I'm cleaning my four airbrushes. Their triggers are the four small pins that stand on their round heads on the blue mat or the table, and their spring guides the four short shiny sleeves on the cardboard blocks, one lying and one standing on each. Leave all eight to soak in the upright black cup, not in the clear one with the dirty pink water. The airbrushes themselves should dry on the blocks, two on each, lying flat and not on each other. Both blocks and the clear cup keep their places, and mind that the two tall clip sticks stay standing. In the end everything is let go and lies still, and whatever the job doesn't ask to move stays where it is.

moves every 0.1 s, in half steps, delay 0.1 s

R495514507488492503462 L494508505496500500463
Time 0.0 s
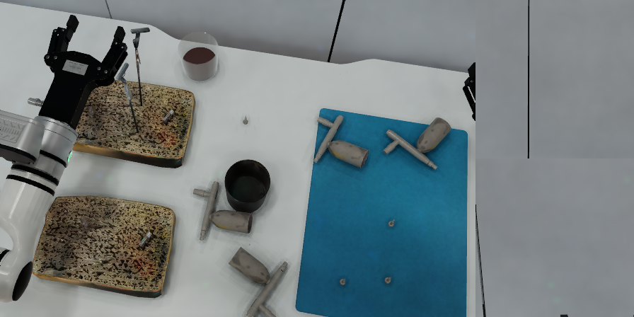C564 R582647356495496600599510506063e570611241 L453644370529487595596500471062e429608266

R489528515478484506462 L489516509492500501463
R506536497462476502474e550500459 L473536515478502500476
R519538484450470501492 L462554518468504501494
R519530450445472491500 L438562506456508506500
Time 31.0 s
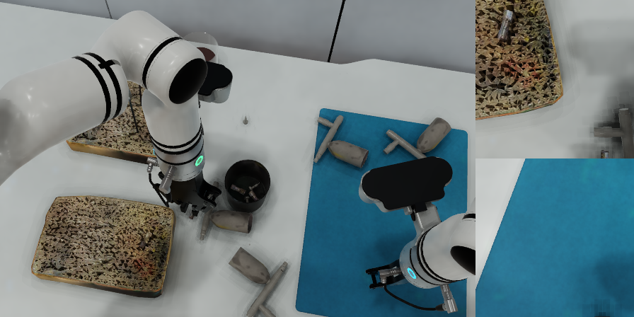C564 R550689296498599510599500517002e589584257 L482687320501600494595497468013e449580291

L504512500
L504512500
L504514498
L504512498
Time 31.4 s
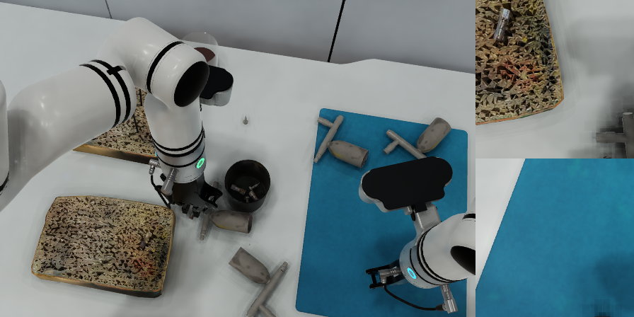C564 R550689296498599510599500517002e589584257 L482689321501600494595497468013e451581290

L504508498
L504506500
L502506498
L504504498
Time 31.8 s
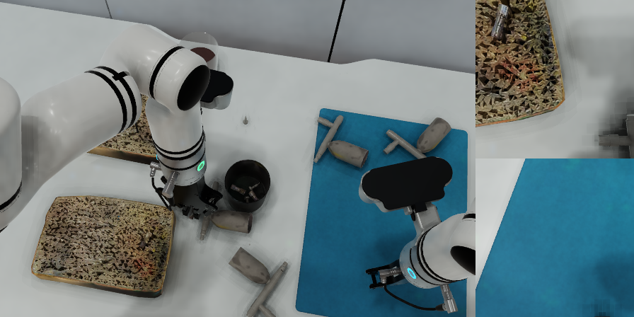C564 R550689296498599510599500517002e589584257 L482691321501600494595497468013e453582289

L502506498
L502506500
L500500500
hold
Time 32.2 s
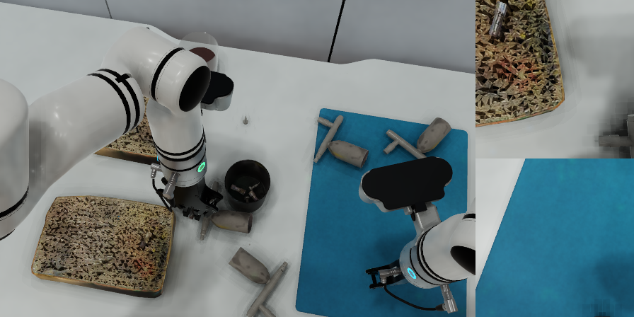C564 R550689296498599510599500517002e589584257 L482692321501600494595497468013e454583289

hold
hold
hold
L498502500
L498502500500500500487
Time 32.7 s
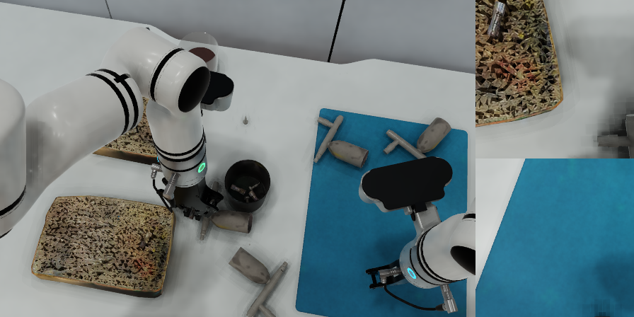C564 R550689296498599510599500517002e589584257 L482692320501600494595497468013e454583289

L498504500500500500487
L500502500500500500494
L502502500500500500494
L502502500500500500494
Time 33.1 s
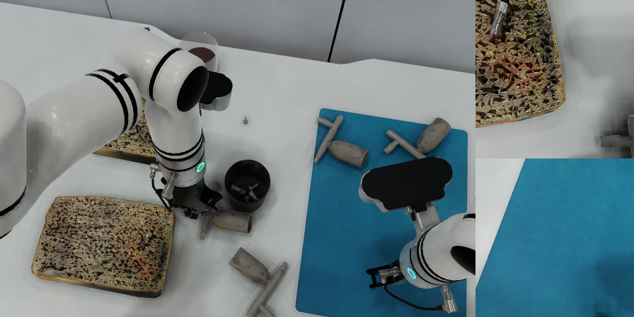C564 R550689296498599510599500517002e589584257 L482692321501600494595497468006e454583289

hold
hold
hold
L500486504
L501472508
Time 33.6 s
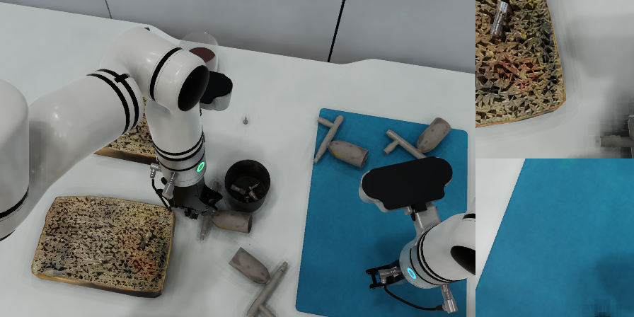C564 R550689296498599510599500517002e589584257 L482692321501600494595497468006e454582289

L508442517500498500494
L516420525502494500494
L543418526506492497494
L555428525508490497494
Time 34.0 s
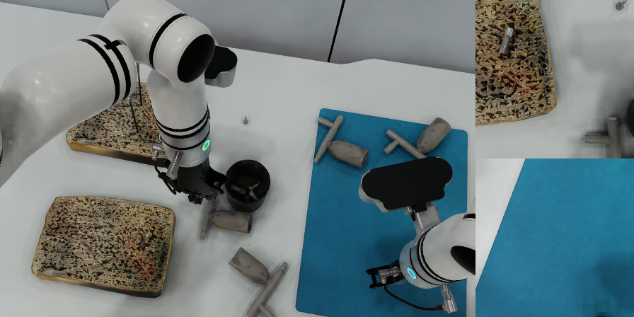C564 R550689296498599510599500517002e589584257 L485680324502600495596497472006e452577292

L566460516514492499494
L567486510520494500494
L557522503522496500494
L547544504520496498494
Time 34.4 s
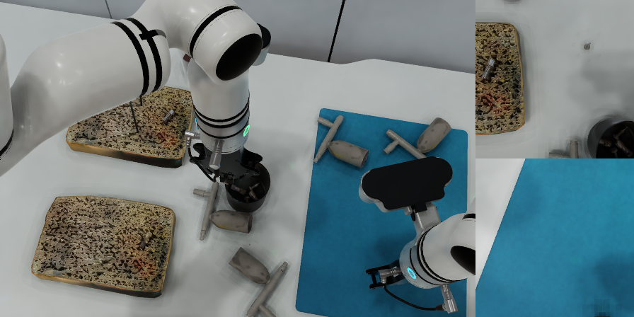C564 R550689296498599510599500517002e589584257 L497674327502600507598499479006e455572293

L530546499512498499494
L520538496508498499494
L508520499
L504508498
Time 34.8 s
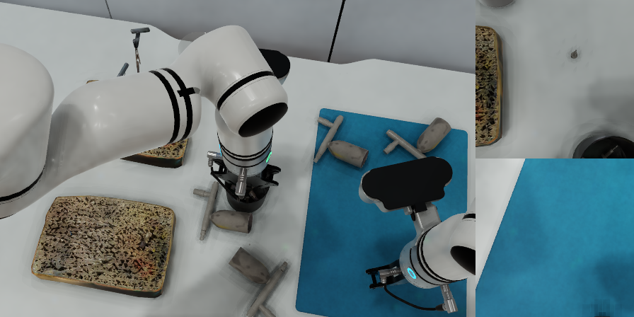C564 R550689296498599510599500517002e589584257 L502682328502599516598500482006e459576290

L500500500
hold
hold
hold
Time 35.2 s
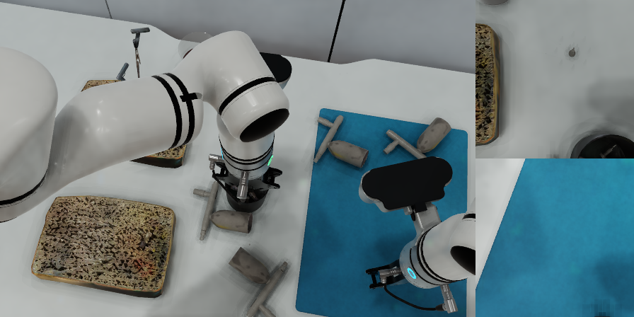C564 R550689296498599510599500517002e589584257 L502682328503599516598500482006e460577290

hold
L500500500500500500514
L500498500500500500512
L501478506500502500509
L499458510502502500500
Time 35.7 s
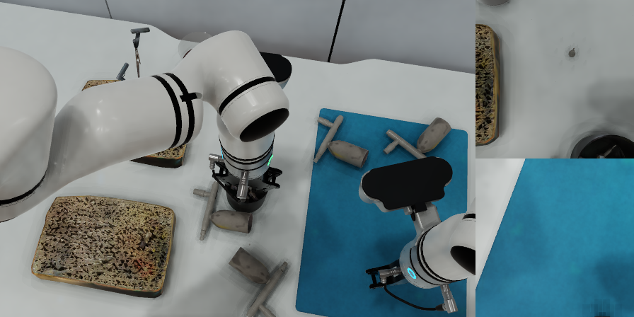C564 R550689296498599510599500517002e589584257 L502681328502599516598500481017e459576290

L499450526512502499507
L494454539520504500507
L491476557530512495500
L491496569539518490500
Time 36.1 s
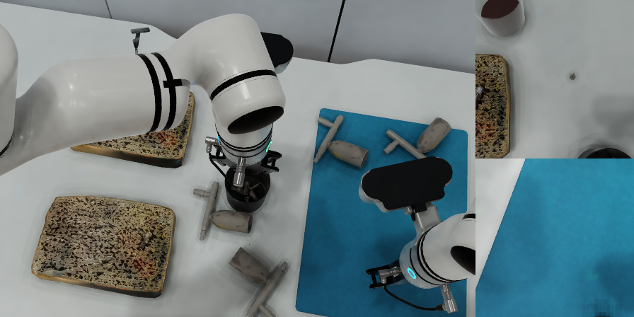C564 R550689296498599510599500517002e589584257 L502673333504597526598502479023e454571293

L482520564537518488500
L483534558533520485500
L486538540523514490500
L488536523514508495500
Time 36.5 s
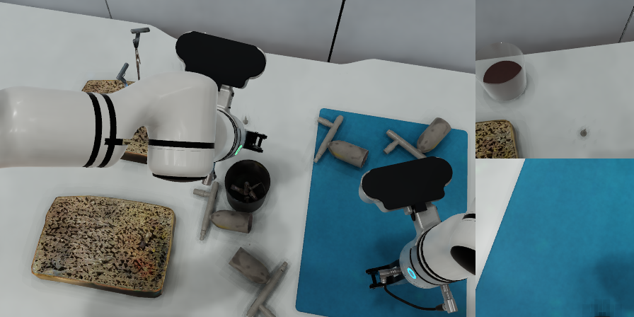C564 R550689296498599510599500517002e589584257 L499677347516586548594501467023e444574294

L501522508506504497500e485536485
L500510498e489524491
L499506494
L498504496
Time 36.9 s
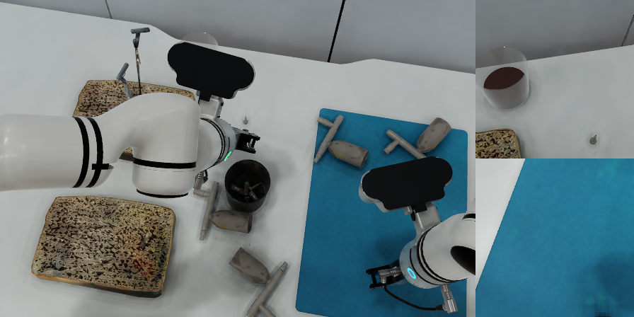C564 R550689296498599510599500517002e589584257 L498680349519584552594501465023e441580292

hold
hold
L504500498
hold
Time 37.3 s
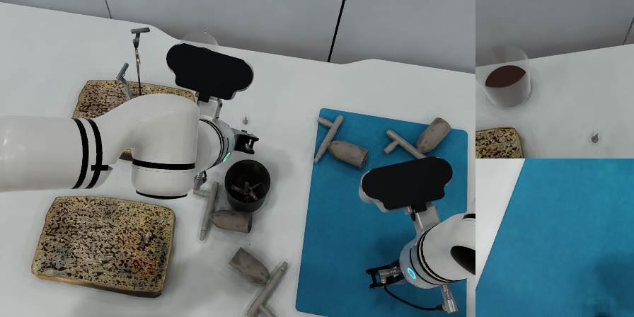C564 R550689296498599510599500517002e589584257 L498681349519584551594501465023e441580292

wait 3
L512498523498500500500
L523494546496500502500
L528500558
L529512551
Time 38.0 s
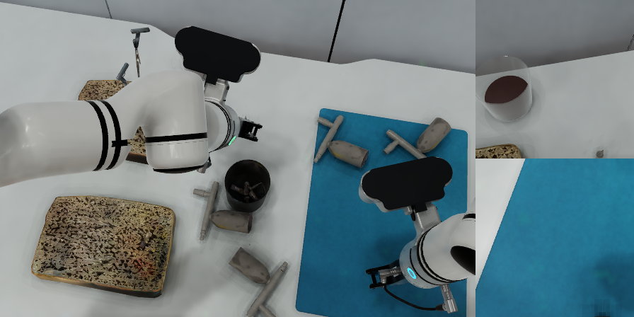C564 R550689296498599510599500517002e589584257 L499680355517585550593502464023e447580291

L519530530
L517538512501500494500
L511542493
L505540485
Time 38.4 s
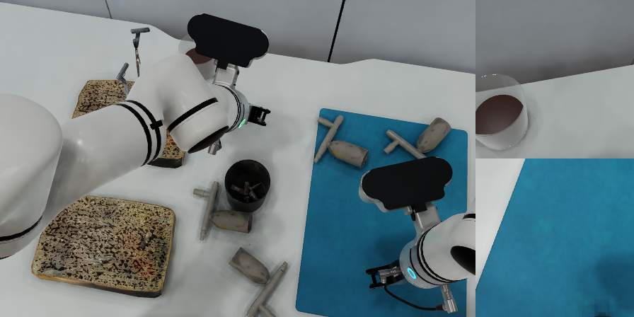C564 R550689296498599510599500517002e589584257 L502686362519584551593501464023e458586286

L501524490500498498476
L503508494500498498476
L500498502500502500488
L496498504
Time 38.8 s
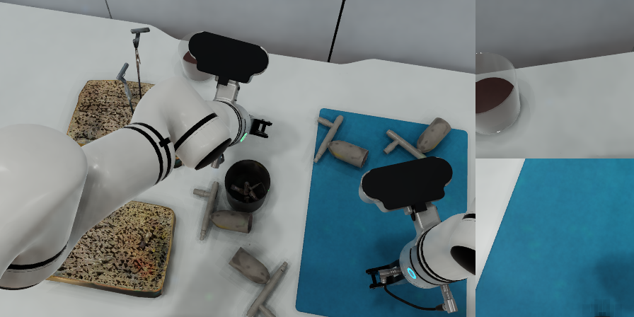C564 R550689296498599510599500517002e589584257 L504690359520584550593499464002e461589283

L492498505
L494498505
L496498502
hold
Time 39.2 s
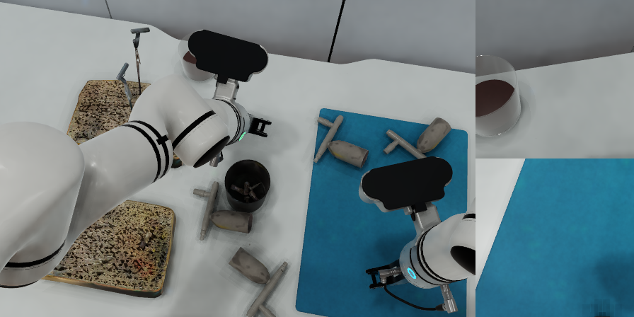C564 R550689296498599510599500517002e589584257 L503690360520584550593500464002e461589283

hold
hold
hold
hold
L502486496494496503498
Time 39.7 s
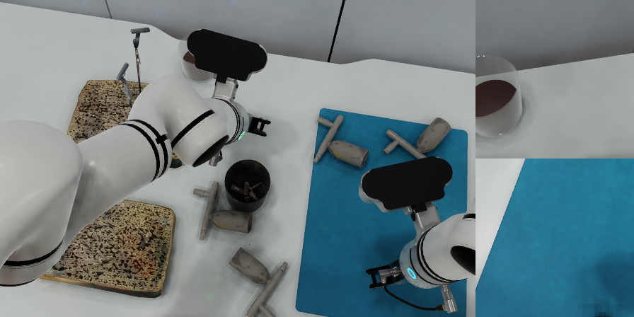C564 R550689296498599510599500517002e589584257 L503689360520584550593500464002e460588284

L505472489488494505498
L509440469476490504498
L507422445464486505498
L495420430467486509498
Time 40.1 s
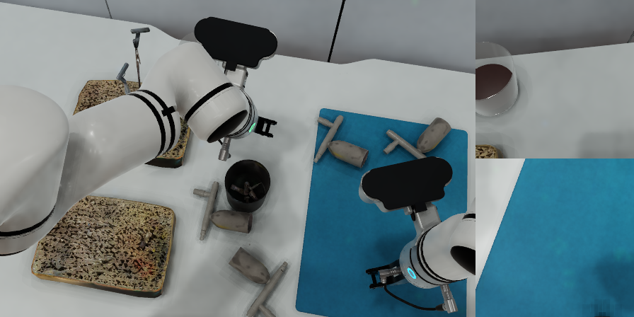C564 R550689296498599510599500517002e589584257 L504683353514591538595498470002e459582288

L495432410471488509498
L495466408477492508498
L491490429485492508498
L496526442488496505498
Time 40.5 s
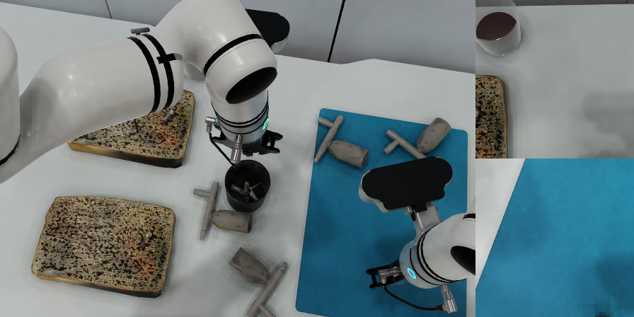C564 R550689296498599510599500517002e589584257 L502673334505598519598499480002e457573292

L500548458490496505498
L499550472494498503498
L506538481
L503520494
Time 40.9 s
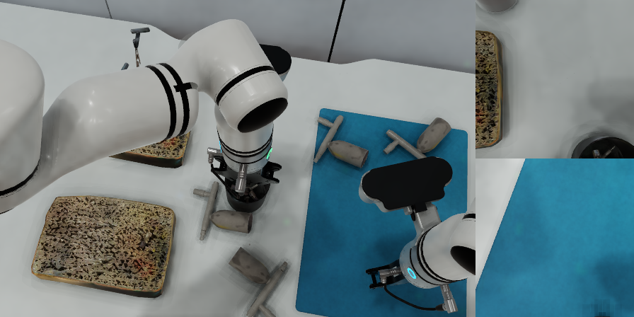C564 R550689296498599510599500517002e589584257 L502680328503599516598500481002e458576291

L502508498
hold
hold
hold
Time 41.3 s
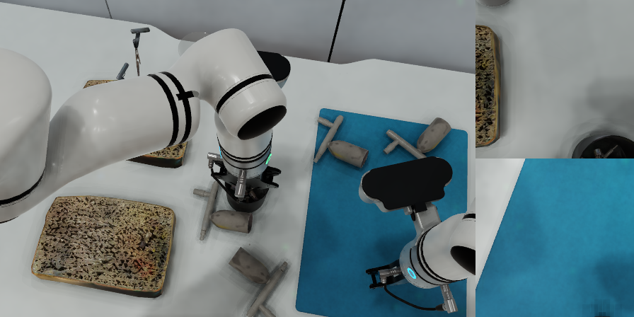C564 R550689296498599510599500517002e589584257 L502682328503599515598500481002e459577290

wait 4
L500498500500498500516
L500498500500498500516
L500490500500488498512
L498482502501476494500
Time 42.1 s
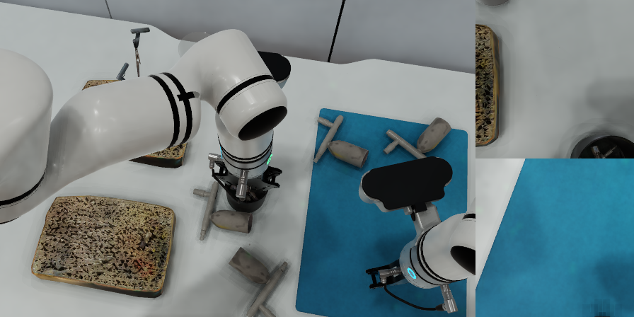C564 R550689296498599510599500517002e589584257 L502682328503599515599499483016e459577290

L495474509503456490500
L489470513503440488500
L486470517503436488500
L486472519503434486500
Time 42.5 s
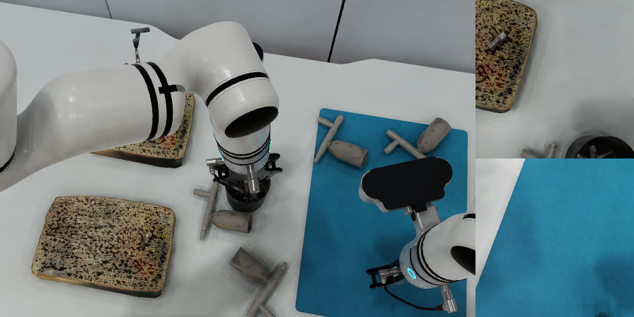C564 R550689296498599510599500517002e589584257 L502676329505598519596490525017e453574293

L482476522505434485500
L478480524505436487500
L475484529503436488500
L473486533503434486500
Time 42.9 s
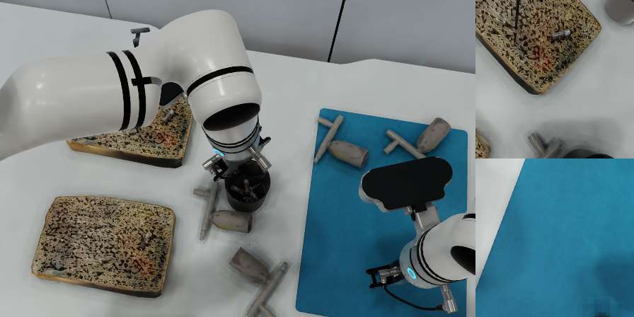C564 R550689296498599510599500517002e589584257 L499672333505597523576481563017e449572294

L469488535503436488500
L467490537503436488500e488490505
L464494542505434485500e486490503
L462494546506434483500
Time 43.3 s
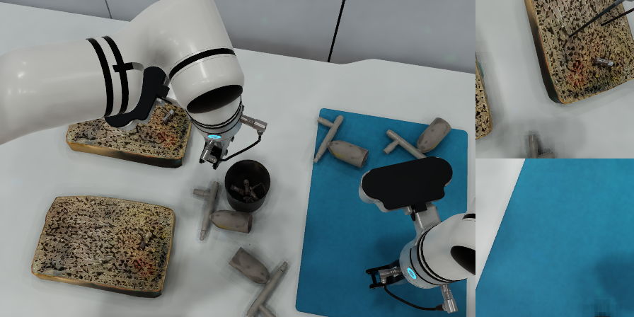C564 R550689296498599510599500517002e589584257 L493670340503596527535473590017e446572295

L458496548506434483500
L458500546504434483500
L462502544504436483500
L464504540506436483500
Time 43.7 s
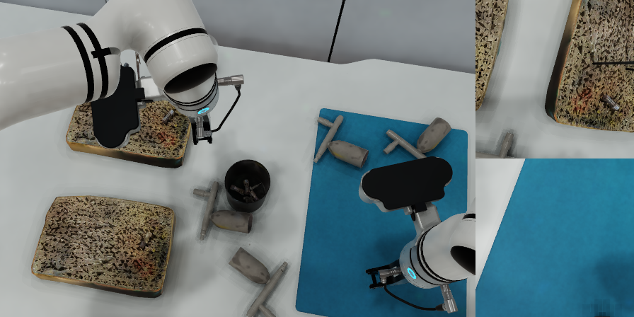C564 R550689296498599510599500517002e589584257 L486670349500595532485468594017e444572295

L469508533506436483500
L471510531504436483500
L478512526504438483500
L484510522505442485500
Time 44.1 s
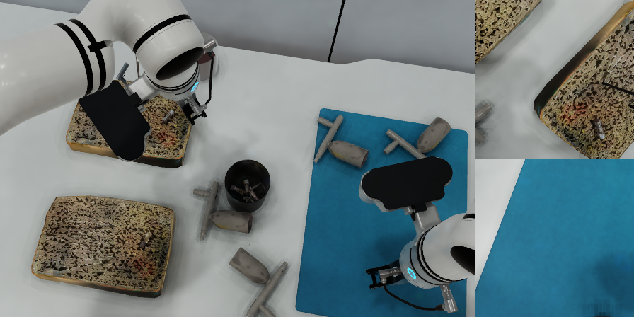C564 R550689296498599510599500517002e589584257 L478671358495593535435470570017e446574294

L493508513501462490500
L497506508501478494500
L502504502502490496500
hold
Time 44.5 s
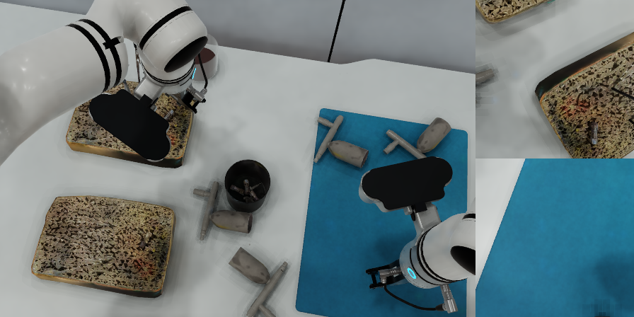C564 R550689296498599510599500517002e589584257 L476673360493593535421473555017e449576293

hold
hold
hold
L496504500
L494510499
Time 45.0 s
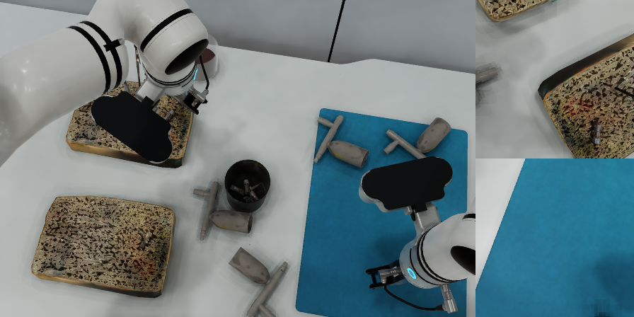C564 R550689296498599510599500517002e589584257 L477673359493593535421473555017e449576293

L494512497
L498514496
L499516494
L497516494
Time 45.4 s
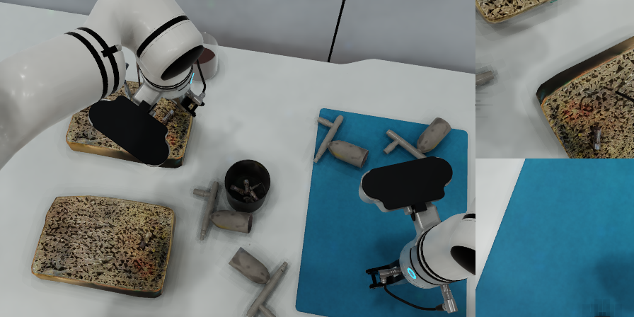C564 R550689296498599510599500517002e589584257 L476675359493593536421473555017e449577292

L494514497500498502500
L494514497
L498514496
L496514498500498500500
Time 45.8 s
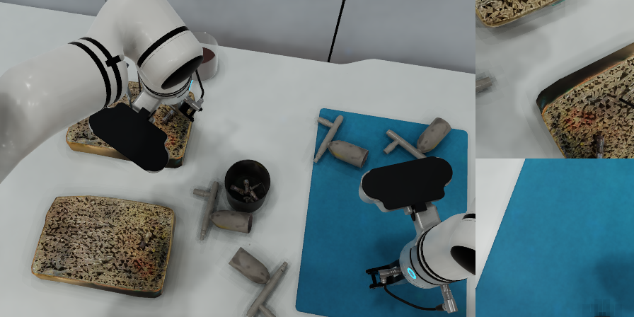C564 R550689296498599510599500517002e589584257 L475678359492593536421472554017e449579292

L494516499
L494514497498500498500
L496514496
L492514499
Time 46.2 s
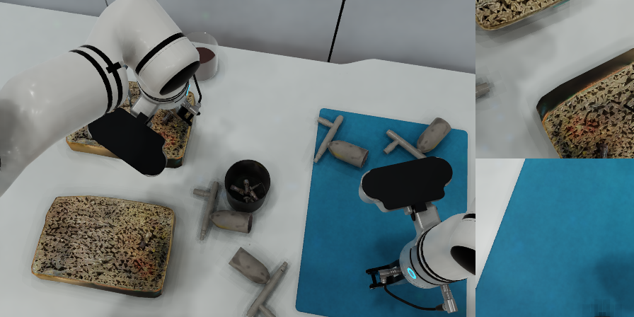C564 R550689296498599510599500517002e589584257 L473680359492593535420473554017e450580291

L496512498
L500510496
L502508498
L502508496
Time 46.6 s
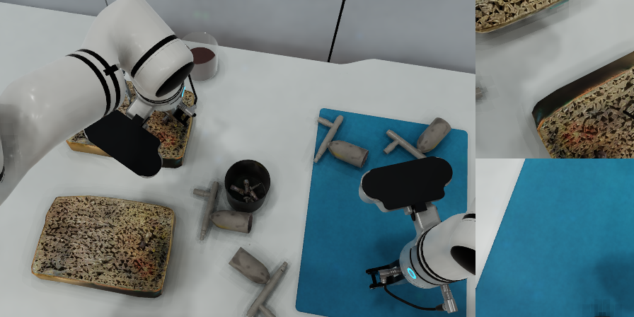C564 R550689296498599510599500517002e589584257 L472682359492593535420473554017e450581291

L504508498
L504508498
L504506498
L506506497
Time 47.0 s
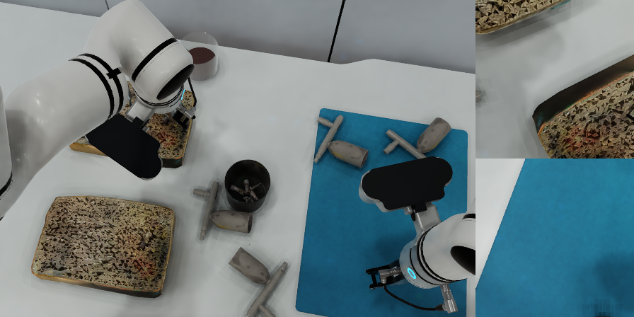C564 R550689296498599510599500517002e589584257 L472683359492593535420473554017e452582290

L504506498
L506508495
L500500500
hold
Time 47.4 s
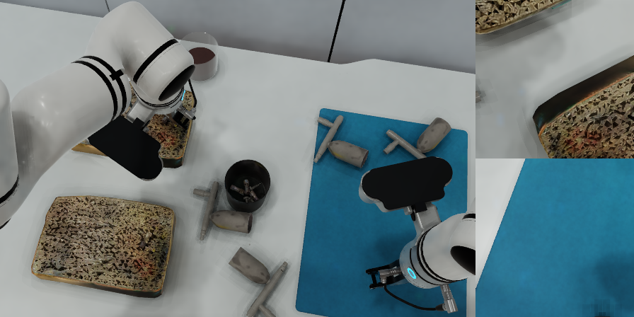C564 R550689296498599510599500517002e589584257 L472684359492593535420473554017e452582290

hold
hold
L502504500500500500496
L502506500
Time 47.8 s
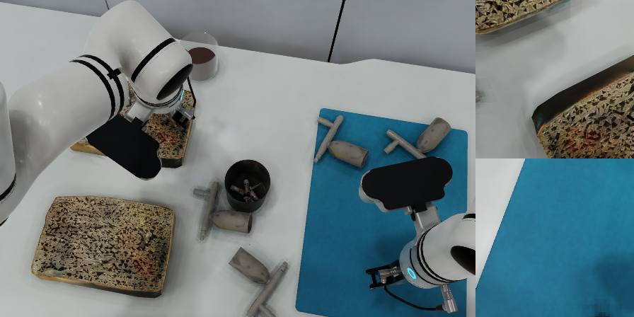C564 R550689296498599510599500517002e589584257 L472684359492593535420473554016e452582290

L502506498500500500484
L500506498500500500486
L500504500500500500495
L500504500500500500495
